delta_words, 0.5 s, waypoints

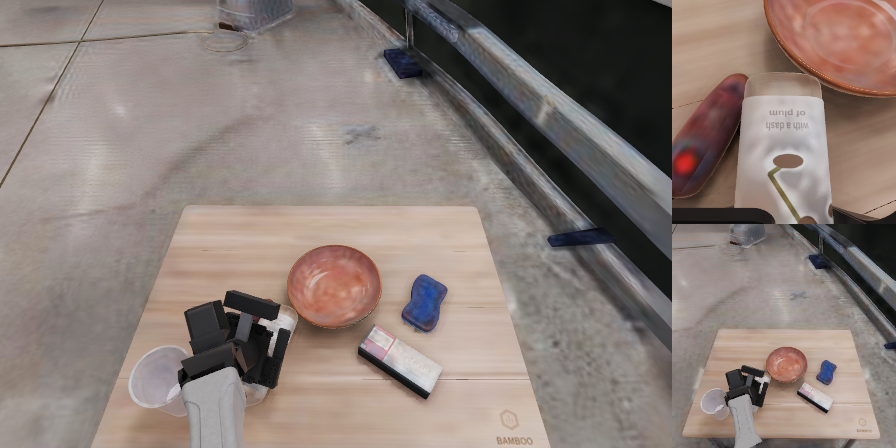R -151 723 274, 22 79 57, 94 -3 -33, 74. Camera 741, 0 75 66, 100 1 0

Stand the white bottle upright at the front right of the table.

R right 4 up 2 away 4 tipaway 1 tipleft 1 close 52
